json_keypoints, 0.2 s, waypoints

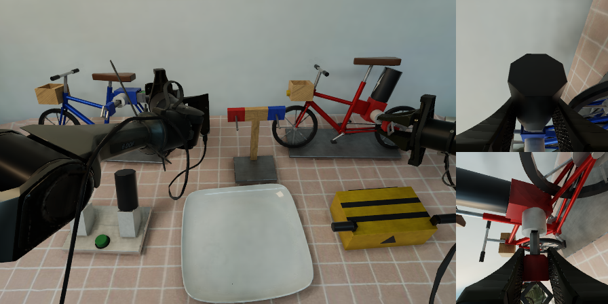R 496 -314 126, 71 64 -30, -33 -8 -94, 24. L 568 186 154, 86 41 -30, -34 3 -94, 36. Camera 15 16 541, 70 1 -72, 0 -100 -2
{"right": {"points": [411.0, -390.4, 162.0, 503.0, -311.9, 146.4, 488.6, -315.4, 105.3]}, "left": {"points": [465.2, 136.7, 189.6, 558.8, 187.0, 127.2, 577.9, 185.5, 179.8]}}

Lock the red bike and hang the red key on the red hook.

{"right": {"points": [410.7, -390.2, 162.0, 499.1, -312.9, 135.3, 492.5, -314.4, 116.5]}, "left": {"points": [465.6, 149.1, 189.5, 565.2, 199.4, 144.1, 572.0, 198.8, 162.9]}}
